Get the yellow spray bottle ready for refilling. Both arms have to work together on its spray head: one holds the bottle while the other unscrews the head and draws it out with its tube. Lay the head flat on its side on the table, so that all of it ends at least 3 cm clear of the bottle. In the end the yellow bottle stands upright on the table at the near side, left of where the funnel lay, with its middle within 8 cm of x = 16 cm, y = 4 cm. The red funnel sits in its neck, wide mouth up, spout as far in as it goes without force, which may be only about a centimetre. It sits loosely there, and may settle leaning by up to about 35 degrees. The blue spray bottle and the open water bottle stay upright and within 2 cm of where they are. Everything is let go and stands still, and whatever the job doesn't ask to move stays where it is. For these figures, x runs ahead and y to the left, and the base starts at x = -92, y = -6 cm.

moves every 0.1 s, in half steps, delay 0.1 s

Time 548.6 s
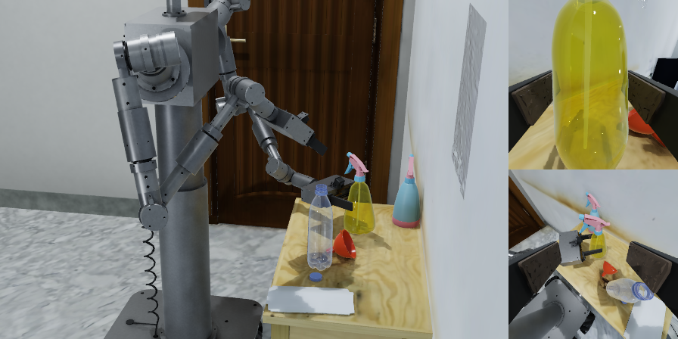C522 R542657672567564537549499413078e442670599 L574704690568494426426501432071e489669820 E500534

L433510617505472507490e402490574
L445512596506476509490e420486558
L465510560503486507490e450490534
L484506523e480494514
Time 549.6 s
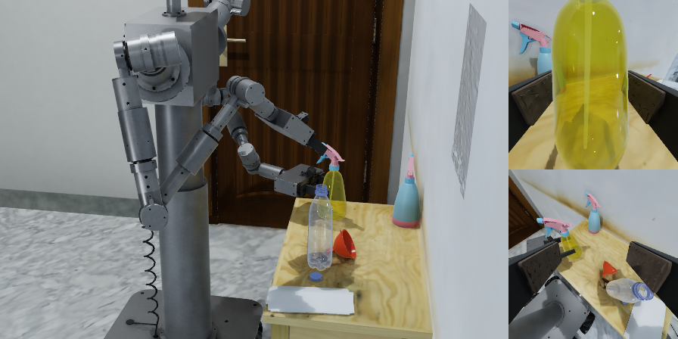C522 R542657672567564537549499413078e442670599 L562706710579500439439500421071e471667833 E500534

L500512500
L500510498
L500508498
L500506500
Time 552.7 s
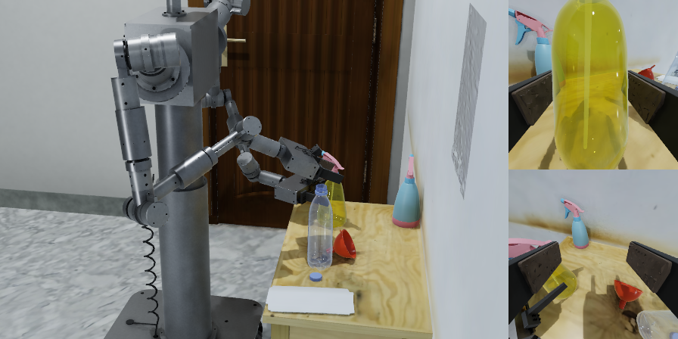C522 R559683689590540518519501402078e432671607 L562712710579500439439500421071e474668832 E500534

R471528581503484483500e482500512
R468524575501484485500e485500509
R468518565502486487500e489500508
R473514548500488492500e493500505
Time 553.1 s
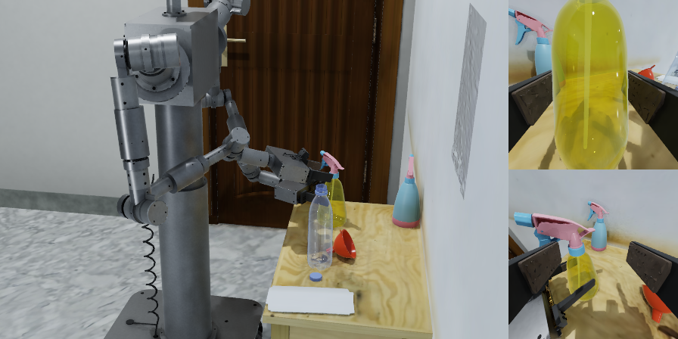C522 R552688705591529529530501405078e429671609 L562712710579500439439500421071e474668832 E500534

R483508528499492496500e496500503
R494502509e498500502
hold
hold
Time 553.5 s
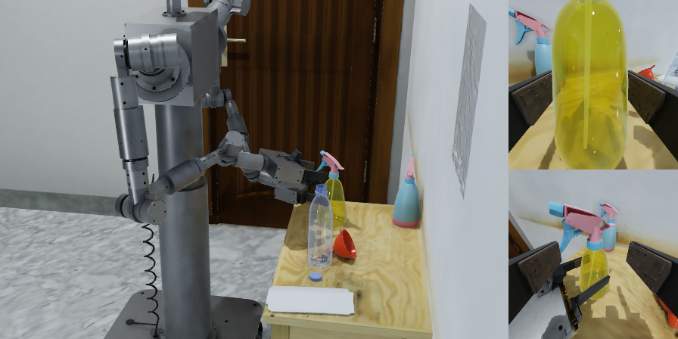C522 R550690708591528532533500406078e429671610 L562712710579500439439500421071e474668832 E500534

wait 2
R511502504500502500494
R522504506500500500494
R522504506500500500488
R517502503500500500488
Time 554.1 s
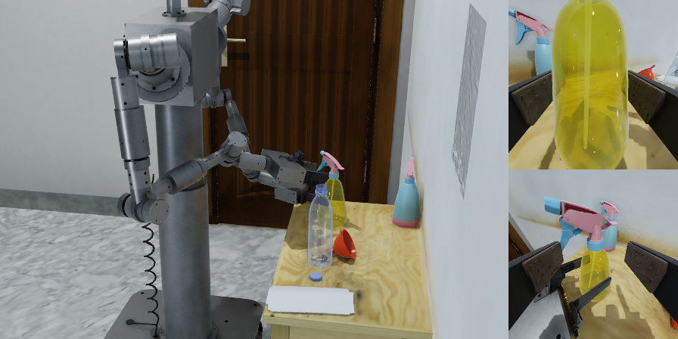C522 R553691709591528532533500406067e430671611 L562712710579500439439500421071e474668832 E500534

R515504503500500500488
R515504503500500500488
R515502503500500500488
R515502503500500500492
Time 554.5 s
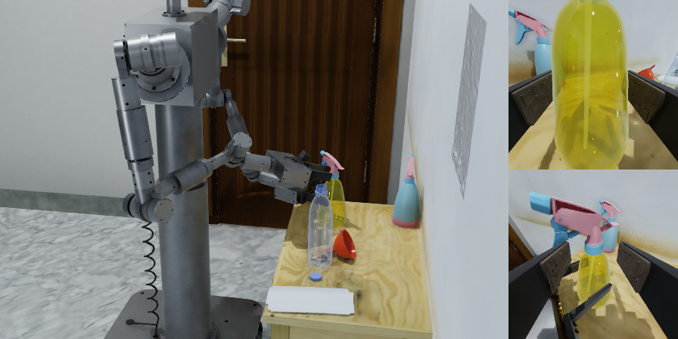C522 R556691710591528531533500406050e433672612 L562712710579500439439500421071e474668832 E500534

R513502504
R509500504
R509502502
R509502502
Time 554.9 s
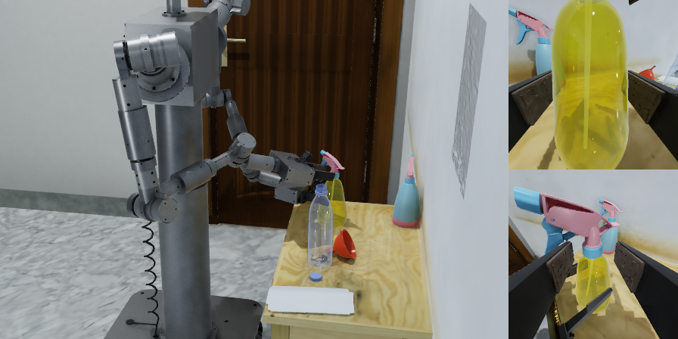C522 R558692711591528531533500406047e435672613 L563712711580500440440500420071e474668832 E500534

R509502502
R509502502
R509502502
R507504503
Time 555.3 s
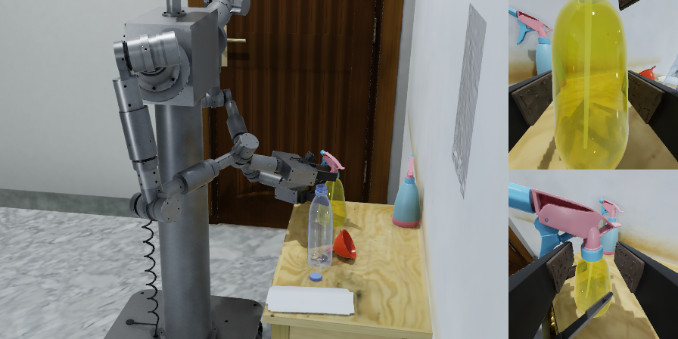C522 R560693711591528531533500406047e436672614 L563712711580500440440500420071e474668832 E500534

R507502505
R509502502
R509502502
R509502502
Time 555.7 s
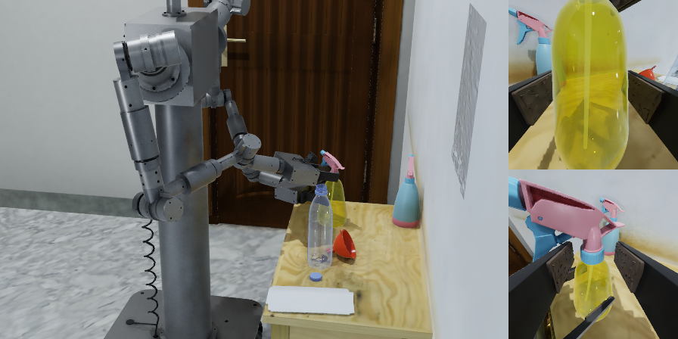C522 R562693712591528531533499406047e438672615 L563712711580500440440500420071e474668832 E500534

R509502504
R504502501
R502500500500500500494
R502500500500500500494
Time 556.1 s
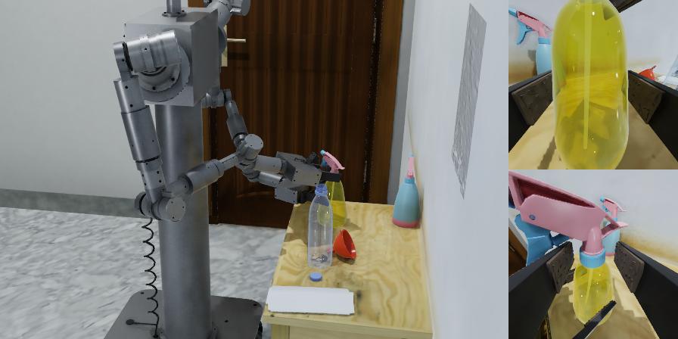C522 R563694712591528532533499406044e439672615 L563712711580500440440500420071e474668832 E500534

R500500500500500500488
R500500500500500500488
R500500500500500500488
R500500500500500500488
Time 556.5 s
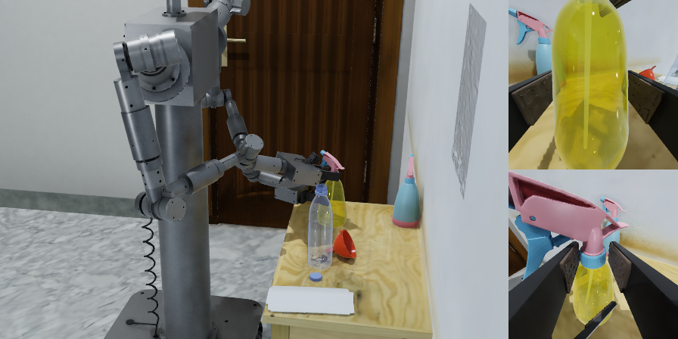C522 R563694713591528532533500406030e439672615 L563712711580500439439500420071e474668832 E500534

R500500500500500500488
R500500500500500500494
R500500500500500500494
R500500500500500500494
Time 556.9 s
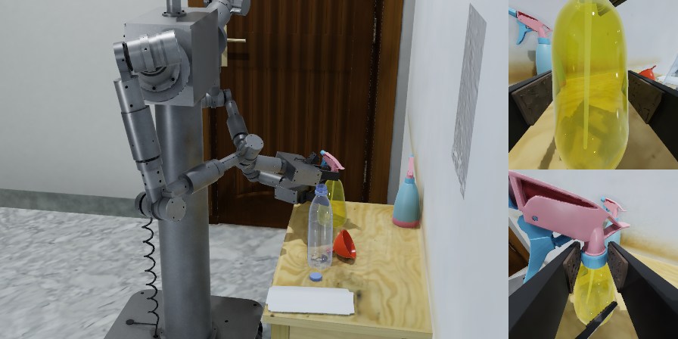C522 R563694713591528532533500406030e439672615 L563712711580500439439500420071e475668832 E500534

R500500500500500500504
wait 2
R500500500500490500500 L500500500500514500490
R500500500500482500500 L498500498500530500490
R500500500500480500500 L498502498502534500490
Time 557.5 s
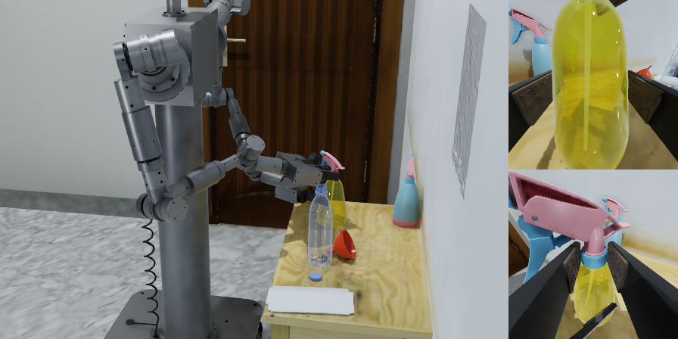C522 R563694713588528538539500408030e443672609 L562712711573500431431499427071e481666837 E500534

R500498500500478500500 L500500500502534498490
R502498500500478500500 L500500500500534498490
R502500500500478500500 L500500500502534498490
R500500500500478500500 L500500500502534498490
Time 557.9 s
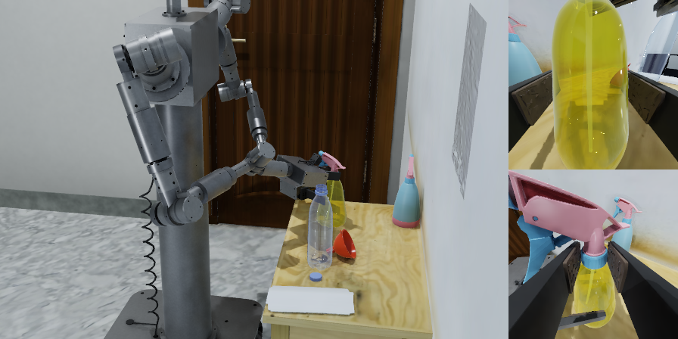C522 R562693713581528552554501416030e453669596 L562712710553499415415499447071e499661846 E500534

R502500498500480498500 L502498500502534498490
R502500498498480498500 L502498500502534498490
R502498498498478500500 L502498498502534498490
R502498500500478500500 L502498498502534498490
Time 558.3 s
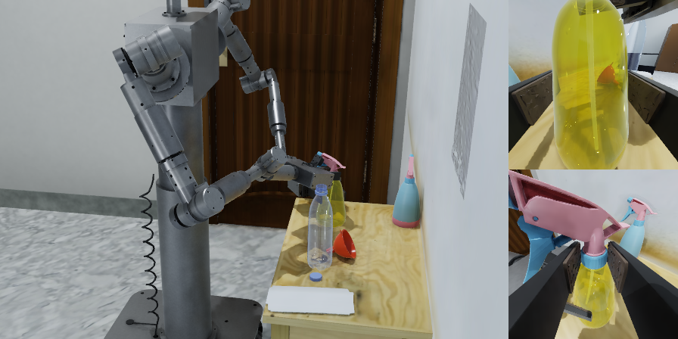C522 R562693713571528564567501425030e467662583 L561712710530499405405499470071e519652848 E500534

R502498500500478498500 L502498498500534498490
R502498498500478498500 L500500500500534498490
R502494498500480498500 L501496496502534498490
R502494500498480498500 L501496496502534498490
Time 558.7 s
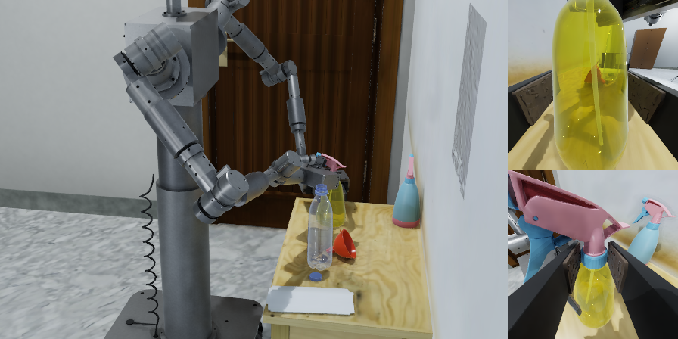C522 R562693713560527575578501437030e481652574 L560712710505499400400499495071e534645842 E500534

R502494500498478500500 L502498498500534498490
R504490497500486500500 L500500498500518498490
R504488497
R500490500
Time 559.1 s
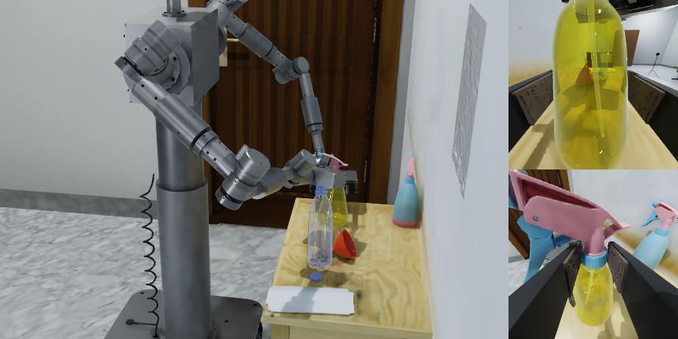C522 R562692713553528580584500445030e490644570 L561712710490499401401501510071e541641836 E500534

R500492500
R500490500
R502490500
R502492500
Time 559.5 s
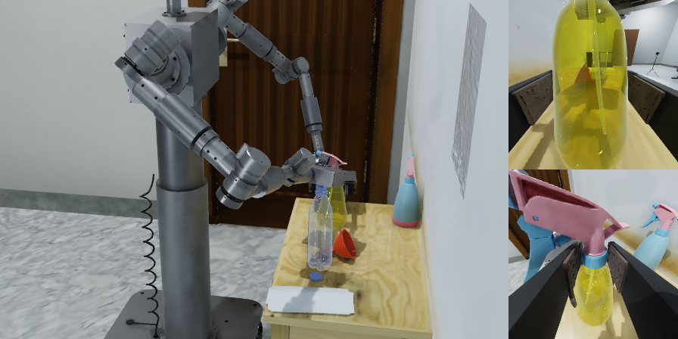C522 R562690713552528581584501445030e490643570 L561712710490500401401501510071e541641836 E500534

R500494500e496502499
R500492500e494504499
R500492500
R500492500
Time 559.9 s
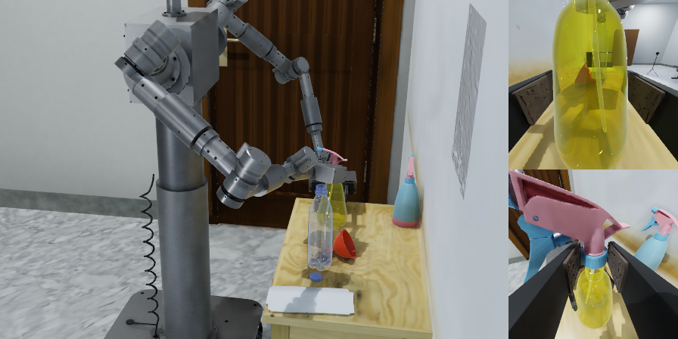C522 R562688713552528581584501446030e491643569 L561712710490500401401501510071e541641836 E500534

R502492500
R502492498
R500492498
hold
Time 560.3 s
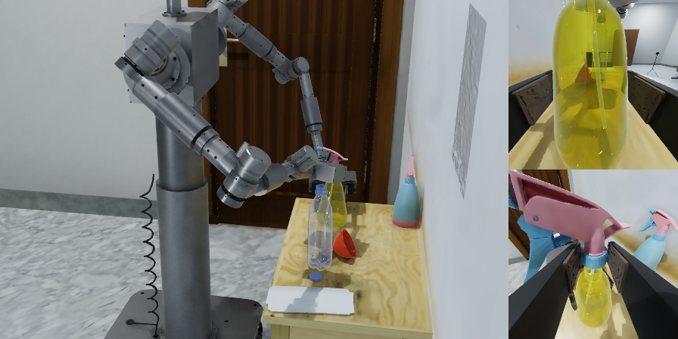C522 R562687713552528581584501445030e491642569 L561712710490500401401501510071e541641836 E500534

hold
hold
hold
R502488500500502500507 L500500500500500502507
R502476500500504500500 L500500500
